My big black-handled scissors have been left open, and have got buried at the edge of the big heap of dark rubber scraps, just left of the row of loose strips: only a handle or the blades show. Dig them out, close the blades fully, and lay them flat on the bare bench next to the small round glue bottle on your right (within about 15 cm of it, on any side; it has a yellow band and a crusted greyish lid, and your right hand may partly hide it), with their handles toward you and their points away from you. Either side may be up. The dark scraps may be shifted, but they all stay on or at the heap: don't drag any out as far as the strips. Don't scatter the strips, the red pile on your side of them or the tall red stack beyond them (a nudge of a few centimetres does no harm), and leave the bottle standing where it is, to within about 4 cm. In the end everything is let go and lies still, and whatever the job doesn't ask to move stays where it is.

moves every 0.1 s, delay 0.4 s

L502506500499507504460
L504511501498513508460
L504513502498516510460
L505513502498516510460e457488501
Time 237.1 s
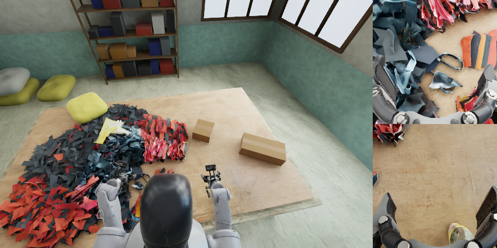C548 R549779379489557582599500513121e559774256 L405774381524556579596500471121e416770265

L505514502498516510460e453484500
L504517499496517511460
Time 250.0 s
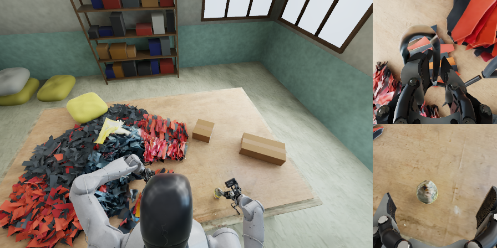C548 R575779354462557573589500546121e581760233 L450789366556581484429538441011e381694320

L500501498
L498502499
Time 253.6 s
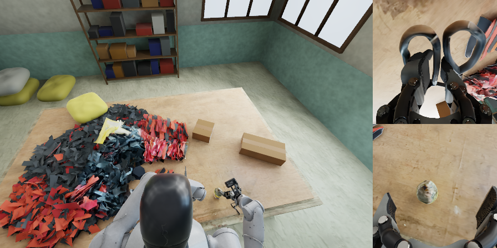C548 R575779354462557573589500546121e581760233 L507806348477595522415470544011e464694326

L530519485494510495491
L523520485492508494491
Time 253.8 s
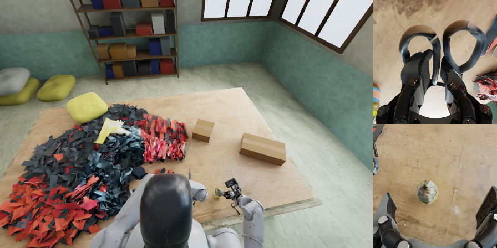C548 R575779354462557573589500546121e581760233 L513810346482596520418474551011e464699326

L517519489491506495491
L511516494493505496491
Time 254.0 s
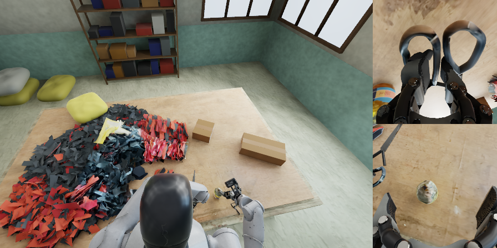C548 R575779354462557573589500546121e581760233 L519813344487598518422479559011e464706326

L510513494494503496491
L506507496496502498491
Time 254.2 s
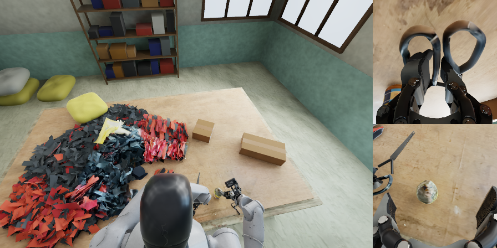C548 R575779354462557573589500546121e581760233 L523816343490598516425482564011e464712325

L504507498497501499491
L504508497498501498491
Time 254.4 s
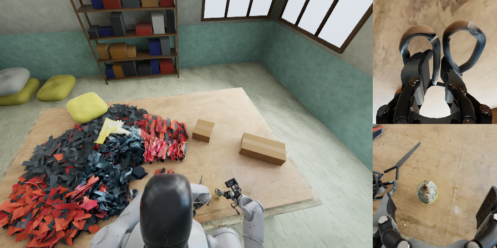C548 R575779354462557573589500546121e581760233 L527820341494599510428489569011e464717324

L503508496497500498491
L502507498
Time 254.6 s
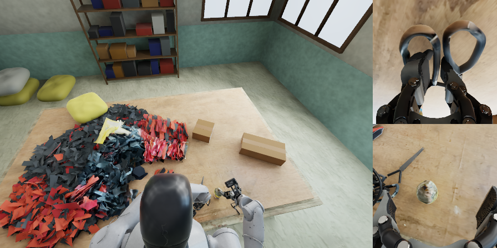C548 R575779354462557573589500546121e581760233 L529823340497600506430494571011e463720323

L502507499498500499491
L503507497498501499491
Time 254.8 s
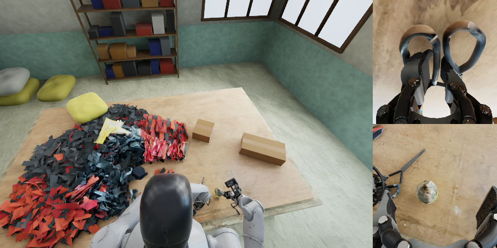C548 R575779354462557573589500546121e581760233 L529824340498600504431496572011e463722322

L503506497498501499491
L503503497
